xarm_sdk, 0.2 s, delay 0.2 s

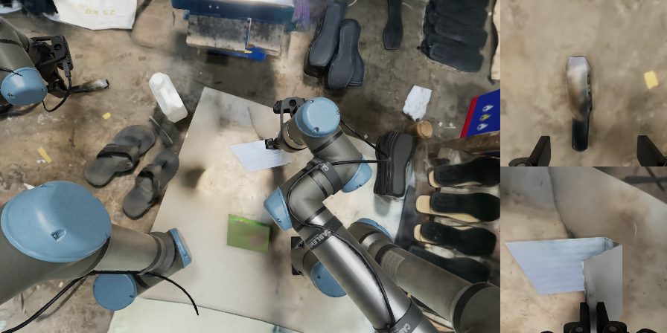R 389 -165 185, -4 0 -100, 12 -99 0, 9. L 602 497 116, 0 0 -100, -97 -25 0, 77. Camera 293 10 949, 4 -10 -99, -1 -100 10
right.set_servo_cartesian([389.0, -164.7, 185.1, -179.9, 2.2, 7.1])
right.set_gripper_position(83)
left.set_servo_cartesian([602.1, 496.9, 116.1, 179.9, -0.1, -75.6])
left.set_gripper_position(747)

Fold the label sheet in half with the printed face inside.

right.set_servo_cartesian([385.2, -139.5, 178.2, -180.5, 2.2, 7.7])
right.set_gripper_position(0)
left.set_servo_cartesian([602.2, 497.0, 116.2, 179.8, -0.1, -75.7])
left.set_gripper_position(749)
